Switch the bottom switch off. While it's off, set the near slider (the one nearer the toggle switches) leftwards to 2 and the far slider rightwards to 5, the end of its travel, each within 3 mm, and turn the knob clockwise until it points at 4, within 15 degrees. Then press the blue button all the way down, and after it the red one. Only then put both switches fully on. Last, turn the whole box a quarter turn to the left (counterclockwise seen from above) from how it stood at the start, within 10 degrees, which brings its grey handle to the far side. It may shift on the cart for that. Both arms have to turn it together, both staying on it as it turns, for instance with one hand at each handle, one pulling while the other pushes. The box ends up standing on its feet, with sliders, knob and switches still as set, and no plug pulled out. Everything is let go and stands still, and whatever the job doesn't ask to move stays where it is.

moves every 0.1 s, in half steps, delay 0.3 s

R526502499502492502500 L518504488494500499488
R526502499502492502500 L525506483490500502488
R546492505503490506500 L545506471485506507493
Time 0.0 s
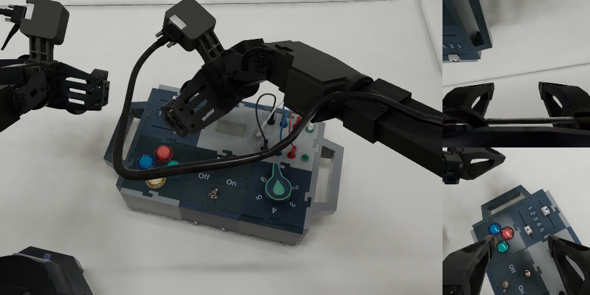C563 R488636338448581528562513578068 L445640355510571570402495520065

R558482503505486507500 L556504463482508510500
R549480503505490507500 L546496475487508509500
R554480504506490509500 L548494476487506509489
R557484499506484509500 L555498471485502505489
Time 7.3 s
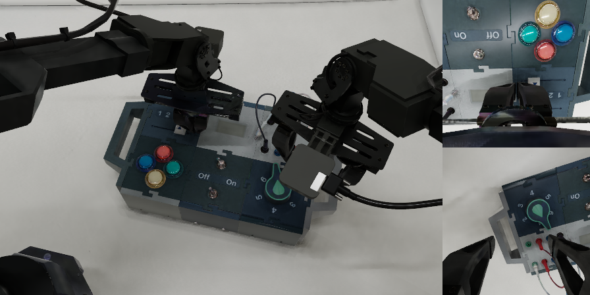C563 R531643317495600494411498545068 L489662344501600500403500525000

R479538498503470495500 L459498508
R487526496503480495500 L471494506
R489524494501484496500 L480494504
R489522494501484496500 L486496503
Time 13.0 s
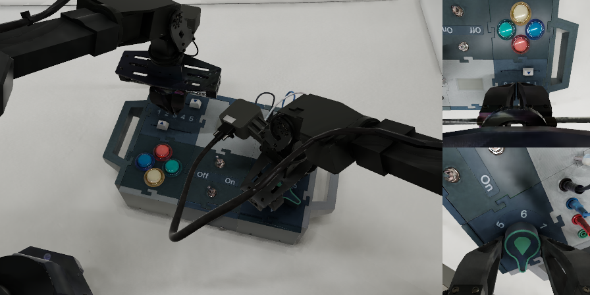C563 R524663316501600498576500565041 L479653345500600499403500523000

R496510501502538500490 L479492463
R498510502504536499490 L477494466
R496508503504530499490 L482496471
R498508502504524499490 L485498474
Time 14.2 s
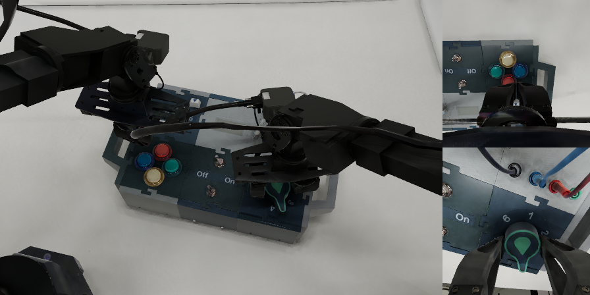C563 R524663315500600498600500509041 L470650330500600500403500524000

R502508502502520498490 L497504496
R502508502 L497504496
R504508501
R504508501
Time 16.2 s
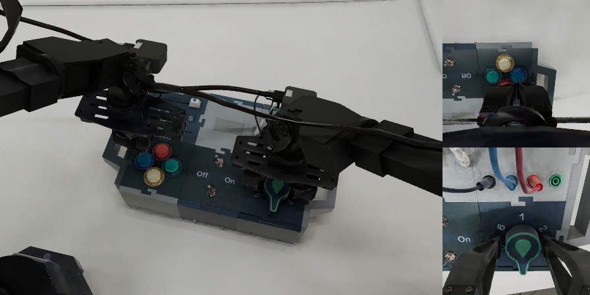C563 R523663316500600500597500477052 L469657330500600500403500524000

R526436507508498498494 L500520498
R547434521514498499494 L500518498
R543456520514500497500 L500514498
R557478519514500497487 L498514498
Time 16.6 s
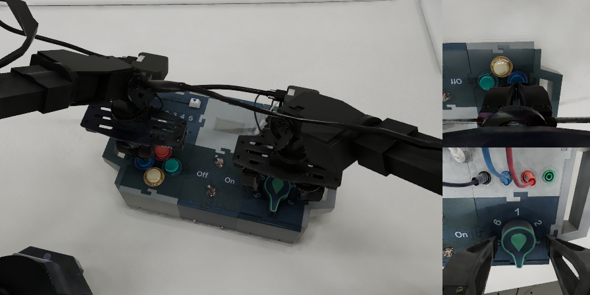C563 R525658315502600499597498477058 L469662331500600500403500524000

R567490520515498495487 L499514496
R578492525519500494493 L499516496
R581504527521500494489 L499522496
R578514525522498496490 L499526496
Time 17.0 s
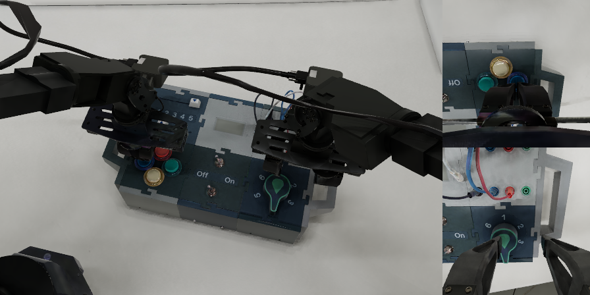C563 R533653319503600507597499477043 L469663331501600500403500524000

R558514517516496497494 L500526498
R534524508507498497500 L500496498
R515536501 L500466500
R506536499 L500458498
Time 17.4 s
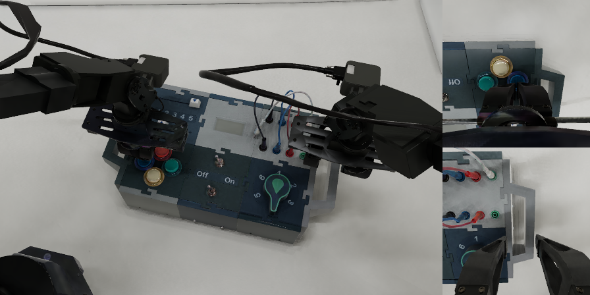C563 R547655324505598518597499476033 L469663331501600501403501524000

R507526497 L528458519
R507516495 L554468538
R507510495 L554480534
R505508495 L536510515
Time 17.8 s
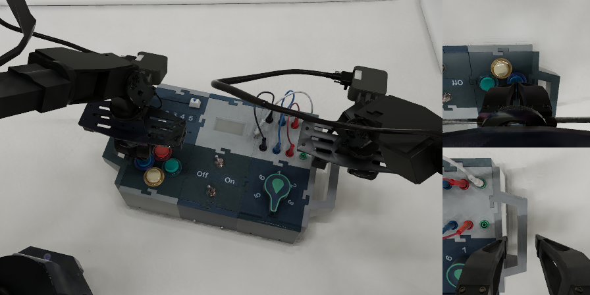C563 R548659325505598520597499477033 L469659331500600499403500524000

R505508493 L517536503
R505508495 L510536500
R503506495 L507528497
R503506495 L505520495
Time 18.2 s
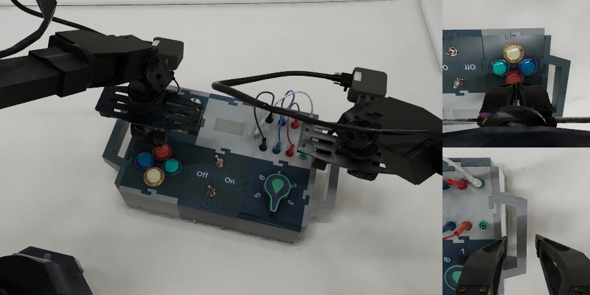C563 R548659325505598520597499477033 L475660335500600500403500524000

R503506495 L505518495
R503506495 L505518495
R503506495 L505518495
R505506495 L503524493
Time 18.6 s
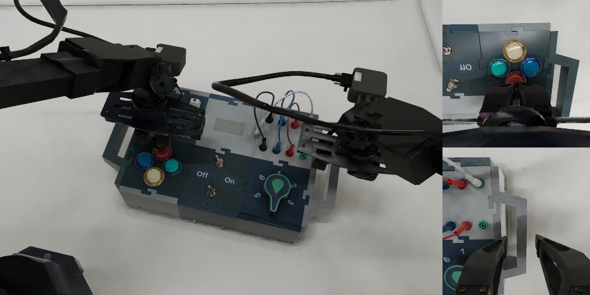C563 R548659325505598520597499477033 L476663335500600500403500524000

R502504498 L503526493
L505496495
L507466495
L505456493
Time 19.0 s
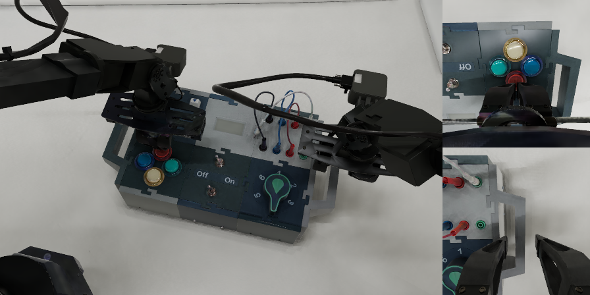C563 R548660324506598519597499477033 L476663336501600501403501524000

L538462495
L570476492
L588488489
L585510485
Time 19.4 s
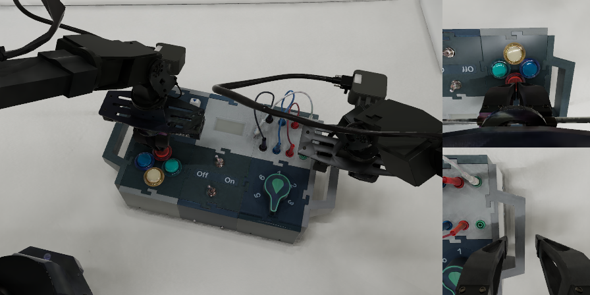C563 R548660324506598519597499477033 L476659334499600498403500523000

L579528487
L557524491
L548514495
L546504495
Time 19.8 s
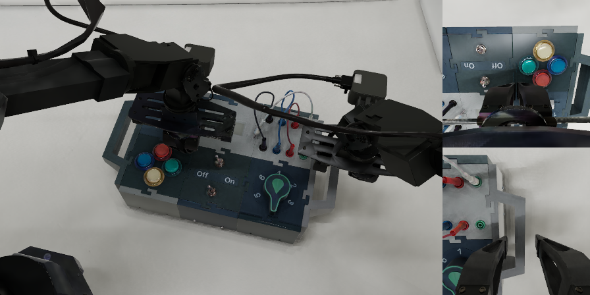C563 R548660324506598519597499477033 L491661331500600499403500524000

L549500492
L553498492
L537496493
L524496497
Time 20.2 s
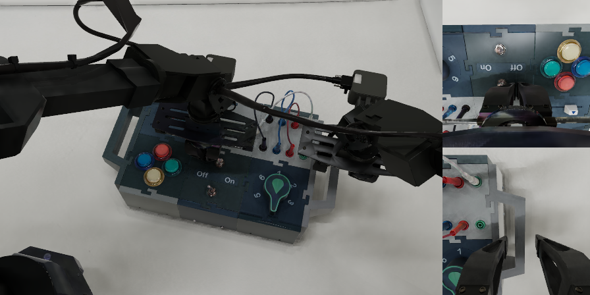C563 R548660324506598519597498477033 L496663330500600499403500523000

L496494489
L471494477
L456492464
L451490459
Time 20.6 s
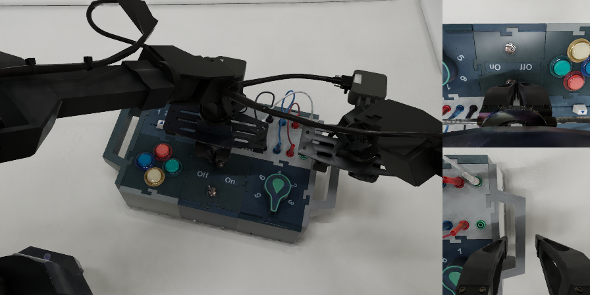C563 R548660324506598519597498477033 L497663329499600499403499523000

L472494452
L496496448
L519498460
L533498471
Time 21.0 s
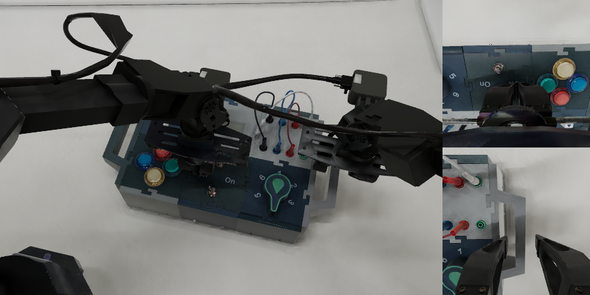C563 R548660324506598519597498477033 L491663323500600499403500524000

L537496483
L543496490
L531498494
L520498496
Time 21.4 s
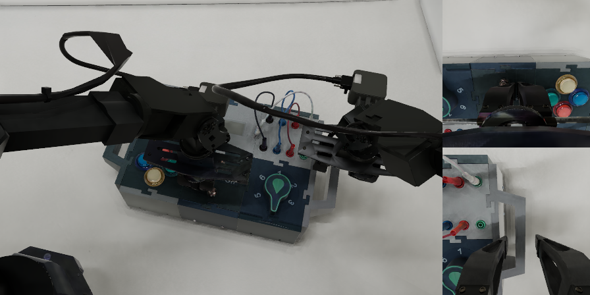C563 R548660324506598519597498477033 L495663317500600499403500524000

L499474504502502500514
L484450511502502500506
L475438517
L462454536504498497505
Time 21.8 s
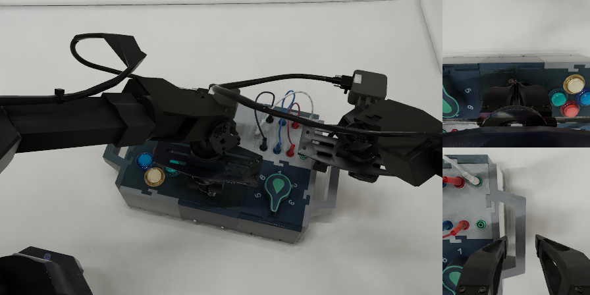C563 R548660324506598519597498477033 L495661316499600499403499524005

L449472551502498498509
L440486557502498498506
L453490542
L453492540502498500510
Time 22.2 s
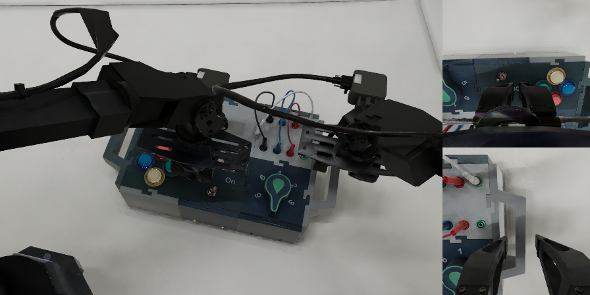C563 R548660324506598519597498477033 L489655321499600499403499525010

L447494541500500500510
L436494549500500500506
L450494538
L453494542502498500510
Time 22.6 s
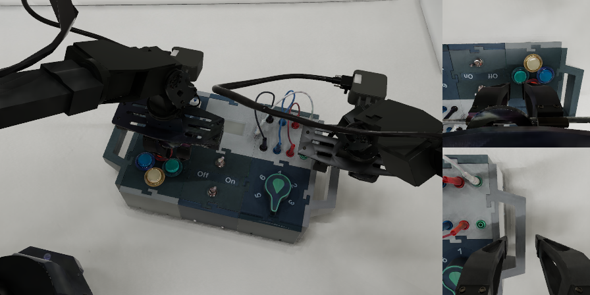C563 R548660324506598519597498477033 L478654330499600499403500525021

L450494546502500500510
L441496552502498500505
L452496544
L464508536
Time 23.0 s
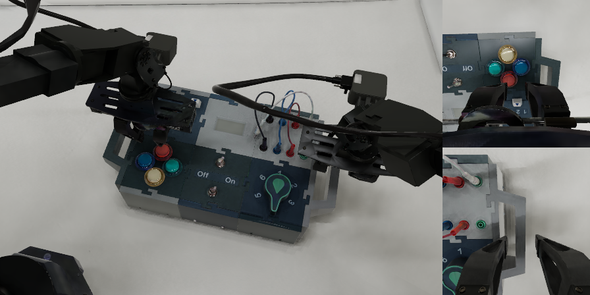C563 R548660324506598519597498477033 L470654336499600499403500525030

L473516528
L476520525
L478516525
L481514520
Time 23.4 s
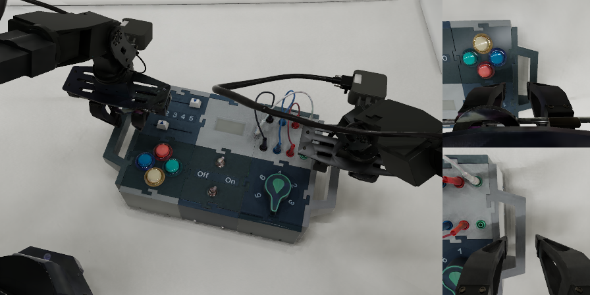C563 R548660324506598519597498477033 L461656342499600499403500525030

L487510517
L489506516
L491506516
L491508516
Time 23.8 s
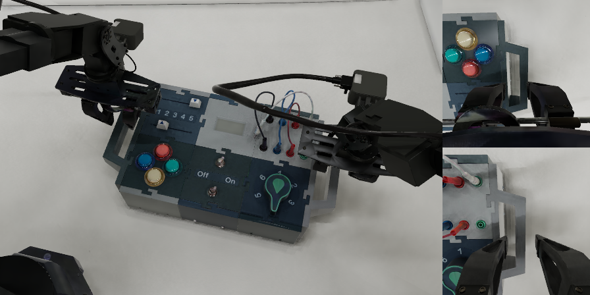C563 R548660324506598519597498477033 L458658344499600499403500524030

L491506516
L494504511
L498500511
L502500510
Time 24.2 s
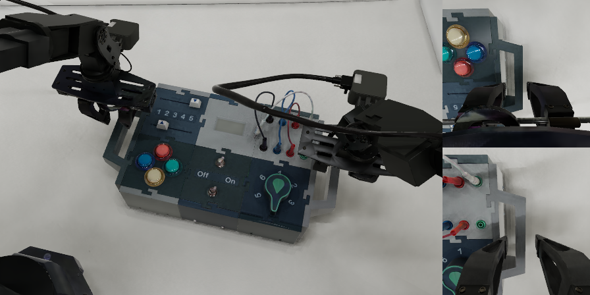C563 R548660324506598519597498477033 L456660346499600499403500524030

L502498508
L502498510
L502498510
L502496508
L502496508
L502496508
L502496508
L502496508
L502496508
L502496508
L502496508
R500520498 L504514509
R500538498 L504532511
R500546500 L504542509
R502542500 L501540504
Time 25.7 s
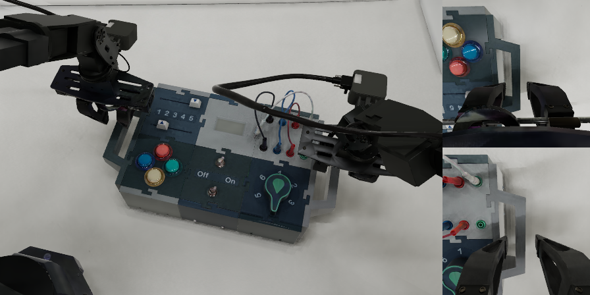C563 R548661324506598519597499477033 L455661346499600499403500524030

R502526498 L500526500
R502520498 L500520500
R502520500 L500522498
R502514500500500500486 L500516498500500500487
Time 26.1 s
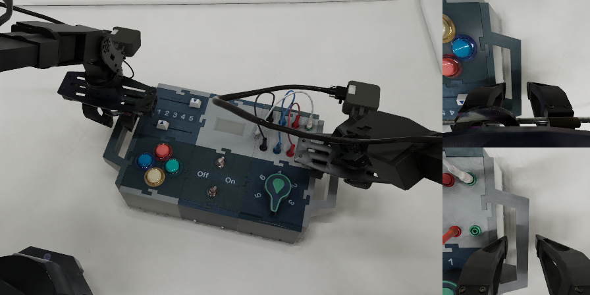C563 R548668324506598519597499477033 L456667348500600500403500524030

R500508498500500502486 L499510496498500500487
R500502498500500500492 L500504498500500500492
hold
hold
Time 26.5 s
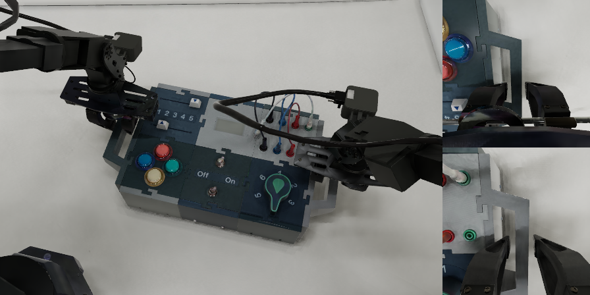C563 R548670324506598519597499477020 L456670348500600500403500524019

hold
hold
R500500500500500500488 L500500498498500500489
R500498500500500500488 L500498500498500500489
